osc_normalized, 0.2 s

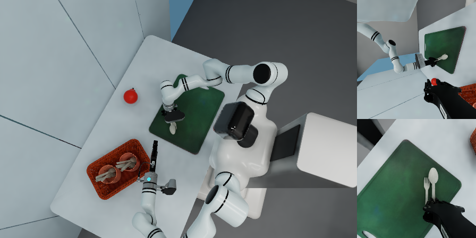R 342 -106 46, -2 4 -100, 82 57 1, 9. L 312 110 259, 33 -90 -30, 7 34 -94, 28. Camera 138 242 1312, 11 -26 -96, -92 -39 0

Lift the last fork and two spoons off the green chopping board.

[-0.003, 0.006, -0.001, -0.001, 0.008, -0.011, 1.00, 0.000, 0.000, 0.000, 0.000, 0.000, 0.000, 0.09]
